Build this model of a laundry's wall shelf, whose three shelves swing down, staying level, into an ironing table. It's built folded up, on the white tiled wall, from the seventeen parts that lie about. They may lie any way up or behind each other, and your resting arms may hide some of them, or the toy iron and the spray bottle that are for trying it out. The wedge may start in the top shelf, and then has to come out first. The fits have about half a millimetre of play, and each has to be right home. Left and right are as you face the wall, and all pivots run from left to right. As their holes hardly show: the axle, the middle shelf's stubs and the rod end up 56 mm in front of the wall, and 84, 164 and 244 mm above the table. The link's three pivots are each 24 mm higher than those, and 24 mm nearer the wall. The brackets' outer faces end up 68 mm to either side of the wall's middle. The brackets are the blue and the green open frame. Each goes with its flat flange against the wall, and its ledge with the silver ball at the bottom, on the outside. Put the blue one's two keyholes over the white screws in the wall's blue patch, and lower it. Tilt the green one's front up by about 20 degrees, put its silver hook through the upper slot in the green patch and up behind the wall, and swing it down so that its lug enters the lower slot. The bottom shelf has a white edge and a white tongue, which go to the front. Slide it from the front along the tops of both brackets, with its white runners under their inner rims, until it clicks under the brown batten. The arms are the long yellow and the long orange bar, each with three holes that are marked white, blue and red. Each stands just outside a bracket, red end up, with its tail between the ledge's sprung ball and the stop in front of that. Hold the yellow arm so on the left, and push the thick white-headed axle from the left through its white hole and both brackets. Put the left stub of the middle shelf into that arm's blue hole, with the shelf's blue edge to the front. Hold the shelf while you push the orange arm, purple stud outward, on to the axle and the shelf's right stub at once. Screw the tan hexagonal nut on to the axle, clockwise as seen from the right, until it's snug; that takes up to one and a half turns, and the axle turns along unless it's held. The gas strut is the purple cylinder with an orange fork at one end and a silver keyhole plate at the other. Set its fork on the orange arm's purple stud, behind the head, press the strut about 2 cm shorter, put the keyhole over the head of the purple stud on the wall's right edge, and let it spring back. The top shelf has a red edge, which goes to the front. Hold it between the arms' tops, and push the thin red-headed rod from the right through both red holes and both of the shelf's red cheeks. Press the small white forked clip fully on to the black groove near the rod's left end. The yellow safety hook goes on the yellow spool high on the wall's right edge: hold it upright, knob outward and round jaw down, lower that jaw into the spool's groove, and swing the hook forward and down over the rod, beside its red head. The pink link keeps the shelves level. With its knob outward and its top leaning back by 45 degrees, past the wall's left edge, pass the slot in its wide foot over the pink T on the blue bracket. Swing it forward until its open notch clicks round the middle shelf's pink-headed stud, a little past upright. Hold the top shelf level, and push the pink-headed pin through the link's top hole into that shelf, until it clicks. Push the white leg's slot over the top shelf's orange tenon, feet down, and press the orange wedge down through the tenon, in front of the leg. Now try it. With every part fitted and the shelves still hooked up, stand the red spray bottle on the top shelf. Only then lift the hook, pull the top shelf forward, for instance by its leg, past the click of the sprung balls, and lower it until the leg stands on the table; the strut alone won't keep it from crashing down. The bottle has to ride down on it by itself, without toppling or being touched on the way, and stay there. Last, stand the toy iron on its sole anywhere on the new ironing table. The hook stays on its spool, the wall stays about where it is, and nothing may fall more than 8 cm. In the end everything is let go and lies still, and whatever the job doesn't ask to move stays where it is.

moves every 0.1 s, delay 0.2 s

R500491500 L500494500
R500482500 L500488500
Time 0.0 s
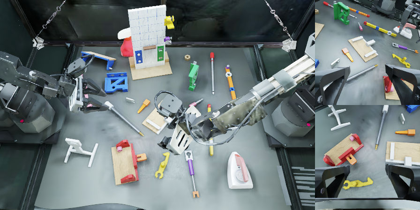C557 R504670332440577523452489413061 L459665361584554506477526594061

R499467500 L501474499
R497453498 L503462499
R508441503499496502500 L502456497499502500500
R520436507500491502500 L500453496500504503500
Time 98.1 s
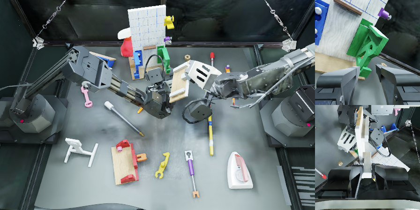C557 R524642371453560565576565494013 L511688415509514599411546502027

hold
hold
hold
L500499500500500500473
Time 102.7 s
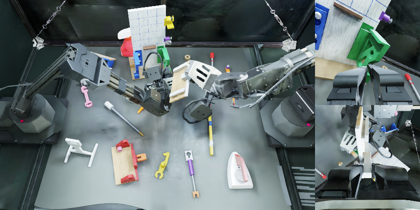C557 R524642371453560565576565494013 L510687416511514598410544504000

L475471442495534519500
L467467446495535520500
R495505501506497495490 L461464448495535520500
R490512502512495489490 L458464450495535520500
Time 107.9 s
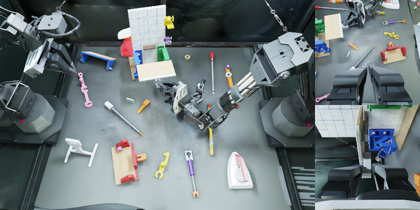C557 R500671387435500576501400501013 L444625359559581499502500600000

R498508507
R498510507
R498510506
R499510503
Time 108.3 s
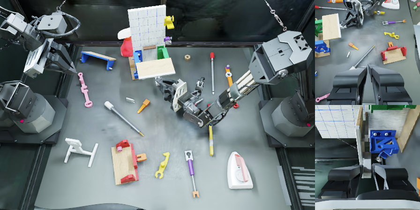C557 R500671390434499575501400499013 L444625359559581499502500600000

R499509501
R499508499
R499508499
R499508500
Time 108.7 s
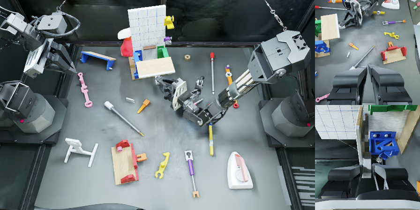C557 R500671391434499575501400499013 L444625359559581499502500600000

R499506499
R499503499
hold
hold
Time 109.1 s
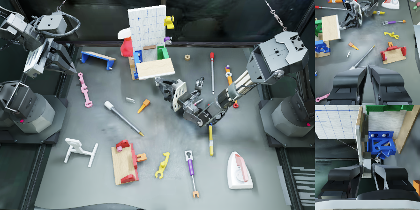C557 R500673391434500575500400500013 L444625359559581499502500600000

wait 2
R499500501
R498500504
R498500505
R499501506
R499502505
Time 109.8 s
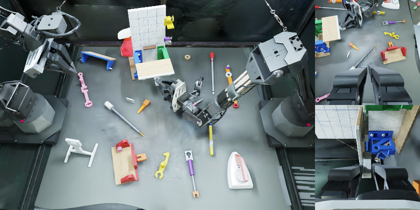C557 R499674391434500575500400500013 L444625359559581499502500600000

R498503504
R498503505
R499502506
R499501504
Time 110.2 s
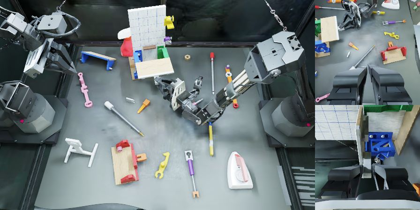C557 R499674393434500575500400500013 L444625359559581499502500600000

R500500502
hold
hold
R499500503
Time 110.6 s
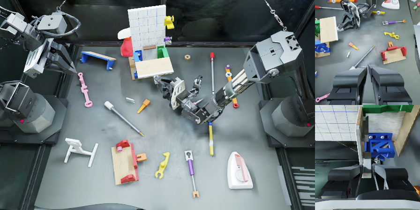C557 R499675394434500575500400500013 L444625359559581499502500600000

R499500506
R499500509
R498500509
R498501509
R498500509
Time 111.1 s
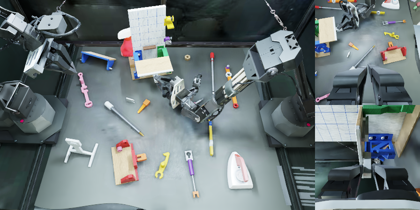C557 R498675396434500575500400500013 L444625359559581499502500600000

R498501508
R498500509501500501490
R499500509
R499501510
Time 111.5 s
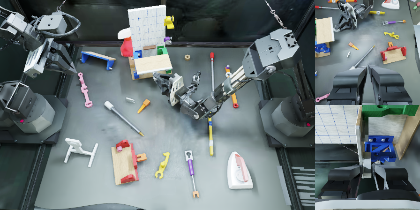C557 R498675399434500575500400500013 L444625359559581499502500600000

R499500510
R498500509
R498500508
R498500508
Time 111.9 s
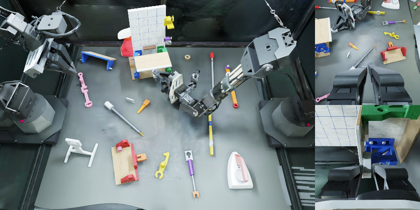C557 R497675402434499575501400499013 L444625359559581499502500600000

R498499509
R498499509501501499490
R499498509
R498499508
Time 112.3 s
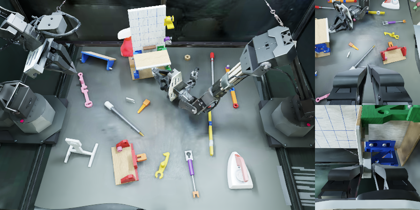C557 R497675405434499575501400499013 L444625359559581499502500600000

R498499505
R499498503
hold
R499498500
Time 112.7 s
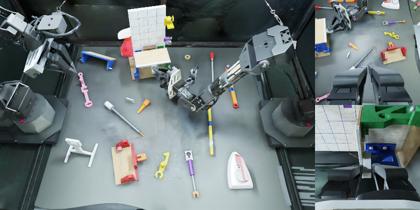C557 R496675407434499576501400499013 L444625359559581499502500600000

R499498500
R499499502
R499499504
R499499506
R499499507500501499490
R500499509499503499490
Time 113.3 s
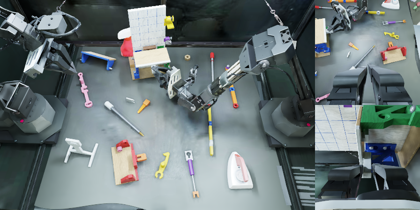C557 R496675407434499575500400498013 L444625359559581499502500600000

R502498511498504499490
R504497512498504500490
R505495512499503502490
R505495512500502502490
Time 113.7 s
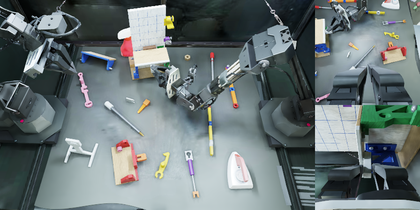C557 R495675408435500576500400499013 L444625359559581499502500600000

R505494513500502503490
R505495513500502502490
R506495513500503502490
R506496512500503501490
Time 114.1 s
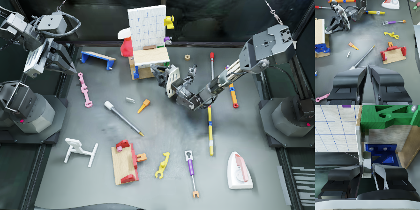C557 R495675408435500576501400500013 L444625359559581499502500600000

R505495510
R505495509
R505495509
R505495509
R504495507
R504496507
R504496507
R503496508
R501497508
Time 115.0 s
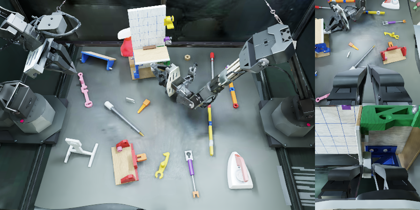C557 R496675410435500576501400500013 L444625359559581499502500600000

R500497505
R500497505
R500497505
R500497505
R500497505
R500497505
R500497505
R500497505
R500497505
R499497506
R498498507
R499498507
R499498507
R498498505
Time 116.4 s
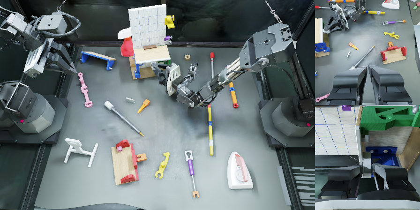C557 R496674411436500577501400500013 L444625359559581499502500600000

R499498506
R499498506
R499498506
R498498505
R498498505
R498499506
R497500507
R497499507
R497500507
R498500505
R497500504
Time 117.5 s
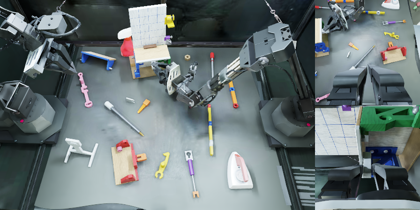C557 R496674412436500577501400500013 L444625359559581499502500600000

R497500504
R497500504
R497500503
R497500503
R497501503
R497502502
R497502502
R496503502
R496503502
R497502503
R497503502
R497503502
R497503502
R497503502
R497503502
R497503502
R497503502
R501499501501501501517
R505496500500502502517
R504497500500501501513
R497501490
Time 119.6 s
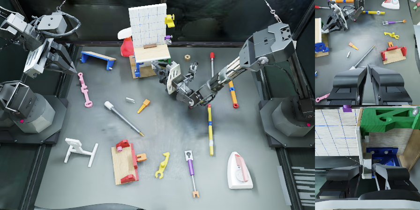C557 R497674414438499578502400500021 L444625359559581499502500600000

R493503484500496499500
R492503484500496499500
R492504483500496499500
R493503485500496499500
R493503485500496499500
R494503489500497499500
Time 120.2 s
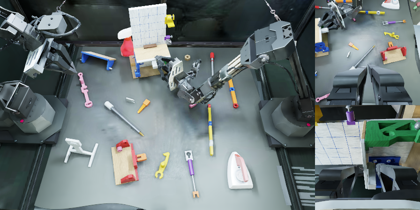C557 R500673416441498580503400500029 L444625359559581499502500600000

R496502493
R498503497
R499503498
R500502500
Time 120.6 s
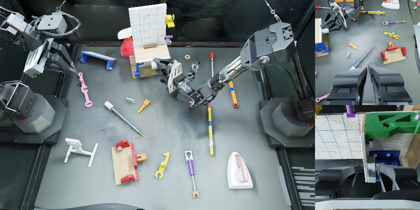C557 R498673413438498579503400500029 L444625359559581499502500600000

R500502500
R500502500
R500502501
R500502501
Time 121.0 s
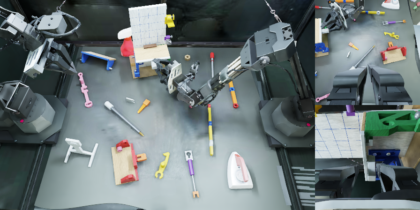C557 R498673413438498579503400500029 L444625359559581499502500600000

hold
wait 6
R507500494500500500507
R513500487500500500507
R519501478499502500500
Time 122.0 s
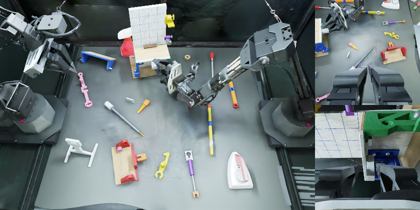C557 R498673413438498579503400500031 L444625359559581499502500600000

R522497473498504501500
R522494474496512501500
R523495479494520501500
R524496480491527500500
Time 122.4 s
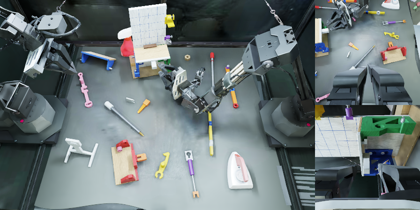C557 R504675406442500582501400501036 L444625359559581499502500600000

R525495481489532501500
R526497482487533501500
R526499483486534501500
R526503484485534500500
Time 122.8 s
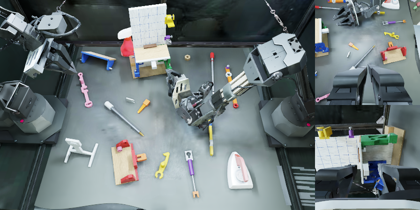C557 R512675399472509595502401510036 L444625359559581499502500600000

R526504484485533499500
R526505483484533500500
R525505483483532500500
R524505484482532501500
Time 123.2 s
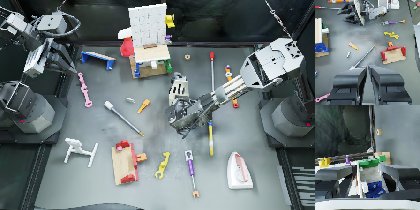C557 R521675394512526596509404525036 L444625359559581499502500600000

R524504486482532501500
R524504488481532502500
R523504488480532502500
R523504488480531504500
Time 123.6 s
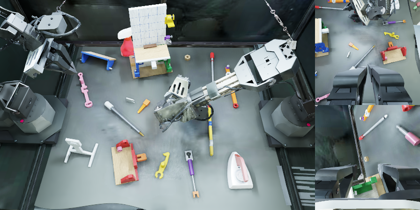C557 R529677386545545577523411539036 L444625359559581499502500600000

R522505487480531505500
R521504487479531507500
R519500485479530509500
R518498485479530511500
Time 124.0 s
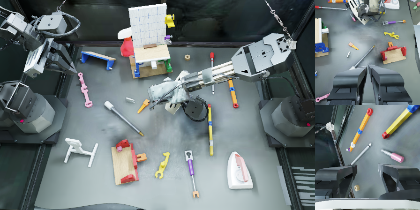C557 R537680381566562543542422547036 L444625359559581499502500600000

R518499484479530511500
R518501484479530512500
R517502484479529513500
R516503483479529514500
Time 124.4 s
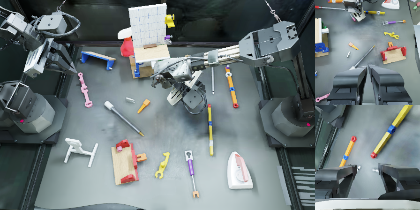C557 R543682375566575501566441546036 L444625359559581499502500600000

R515503482479529514500
R514504482480529516500
R513505481480529517500
R510507480481529517500
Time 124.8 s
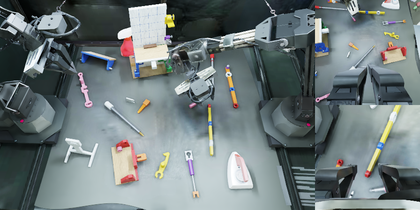C557 R548684369547580462587463532036 L444625359559581499502500600000

R508509480482528517500
R504510480484526516500
R502511480486524514500
R500511482491517508500
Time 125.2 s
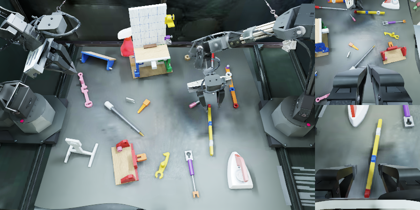C557 R551688363514574435599488508036 L444625359559581499502500600000

R500511484495510503500
R499506489498505500500
R500503492499503499500
R501501494
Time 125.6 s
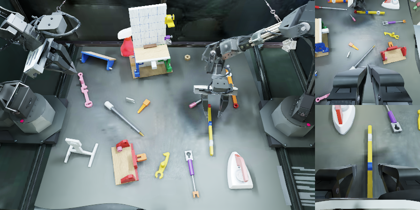C557 R551691358495569428600499492036 L444625359559581499502500600000

R502501496
R502500496
R501500496
R501500497
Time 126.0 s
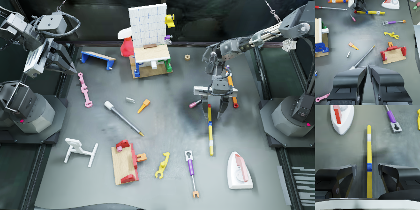C557 R551692357495569428600499492036 L444625359559581499502500600000

R500500498
hold
hold
hold
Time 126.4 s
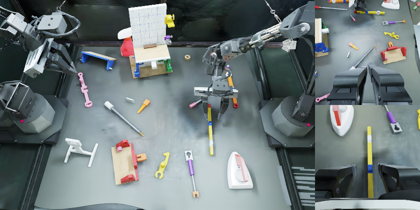C557 R551692356494568427600498491036 L444625359559581499502500600000

hold
R498507495
R496513490501500501500
R496515490
R498514490
R500512491
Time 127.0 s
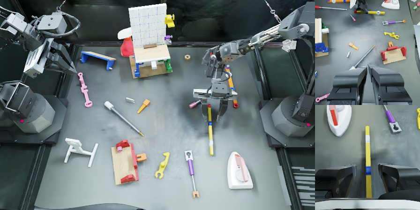C557 R550694355493569428599499490036 L444625359559581499502500600000

R500511491
R501510492
R501509493
R501509494
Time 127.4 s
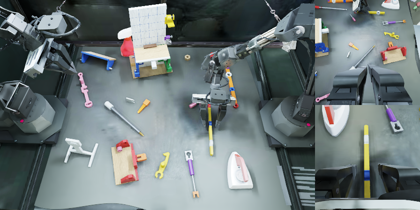C557 R549697352493569428599500490036 L444625359559581499502500600000

R501509493
R501508494
R502506496
R502504498
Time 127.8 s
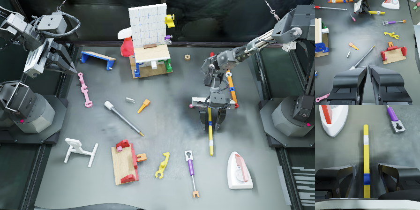C557 R549699350493569428599500490036 L444625359559581499502500600000

R502503499
R502504499
R501503499
R501503499
R501502500
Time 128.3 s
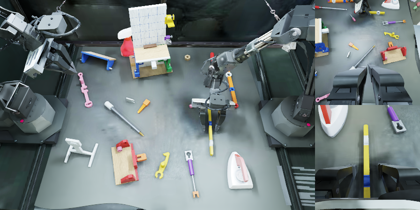C557 R549700349493569428599500490036 L444625359559581499502500600000

R501502500
R501502500
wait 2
R500501501500500500464
R500501501500500500464
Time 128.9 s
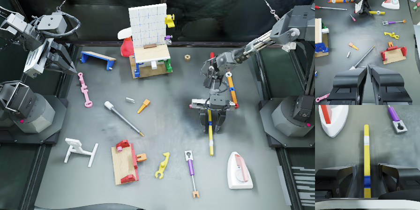C557 R549700349493569428599499490036 L444625359559581499502500600000

R500500501501500501478
R500500502501500501491
R500500502501500501491
R500500502501500500491
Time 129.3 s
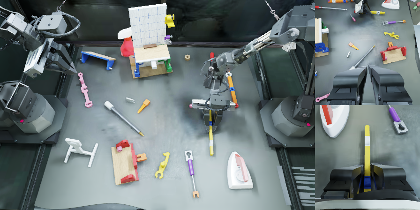C557 R550700348494568427600499491010 L444625359559581499502500600000

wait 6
R500491501 L500509504497494502540
R500481502 L500516508493488503540
R500467501501505500491 L499526512488481505536
R500456501501509501491 L499532515485476506516
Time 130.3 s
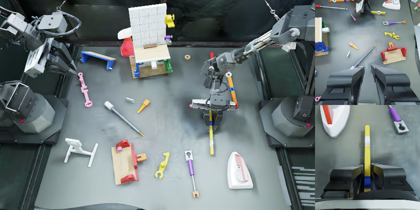C557 R550700348494569428600498491009 L444626360558581499498502600020

R502448503501519500491 L498534517482473507500
R505443504502527499491 L498534517481471508500
R508441507503533499491 L497534517480470508500
R510442507503535499491 L497534516480471508500
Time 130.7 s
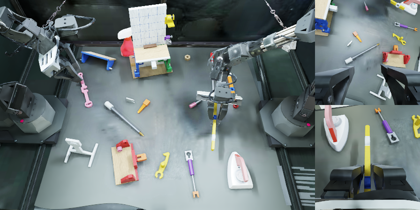C557 R551686348485570430597496476009 L444636365552585501468519593045

R511445507503535500491 L497533516480471508500
R512447507503534500491 L497531516480470508500
R512451508503533499491 L497531515481470508500
R512453509503531499491 L497530514481471507500
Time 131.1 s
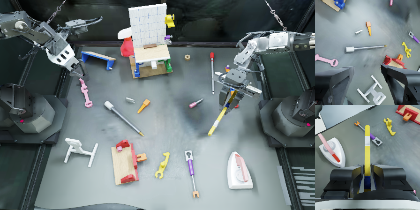C557 R554666350461574445578495438009 L444647372544590498435534568045

R511457508504529499491 L497530513480471507500
R510457507504526500491 L497530513480470507500
R508456506504524501491 L498529511480470507500
R507457507504523501491 L498529510480471508500
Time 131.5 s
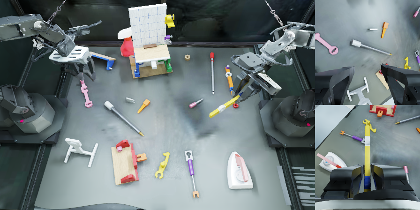C557 R560652352447577465548493412009 L443657377537592491412538530045

R507458506504522501491 L499529510480471507500
R507458506504520501491 L499529509480470507500
R506459506504518501491 L500530507480470507500
R505461507504516501491 L501530506480470507500
